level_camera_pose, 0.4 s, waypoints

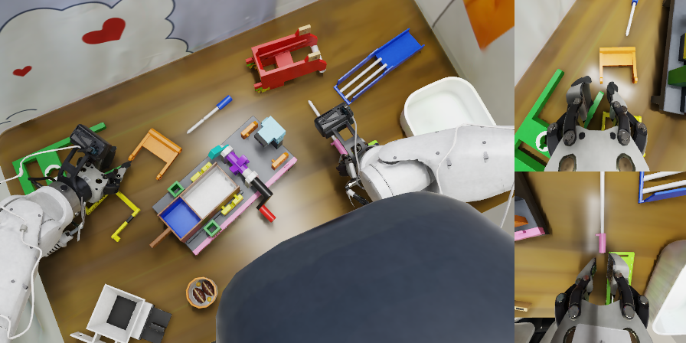R 193 980 250, -14 91 38, 85 -9 51, 19. L -288 983 238, 43 64 63, 82 1 -57, 26. Camera 1030, 0 98 21, 100 0 0
R548745313486591538585491551019 L428746310543564563582501443026

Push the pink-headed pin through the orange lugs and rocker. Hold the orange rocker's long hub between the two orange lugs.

R548745313486591538585491551020 L428746309544564563582500443025
